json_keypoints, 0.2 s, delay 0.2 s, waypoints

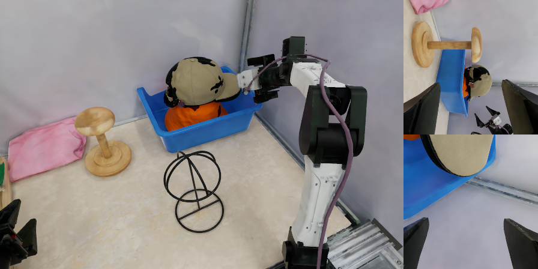R 527 -508 224, 81 23 -54, 56 -5 82, 87. L 331 237 187, 99 -9 -8, 8 0 100, 69. Camera -114 -7 736, 65 -30 -70, -42 -91 -1
{"right": {"points": [430.4, -535.4, 288.5, 497.4, -505.0, 179.8, 557.6, -510.4, 267.7]}, "left": {"points": [212.3, 247.4, 196.8, 335.0, 237.1, 232.0, 328.0, 237.0, 142.9]}}

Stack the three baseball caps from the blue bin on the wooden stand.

{"right": {"points": [428.7, -533.6, 289.2, 495.1, -504.3, 179.5, 556.2, -509.4, 268.0]}, "left": {"points": [205.2, 249.2, 179.3, 330.0, 237.9, 205.7, 316.7, 239.3, 117.2]}}
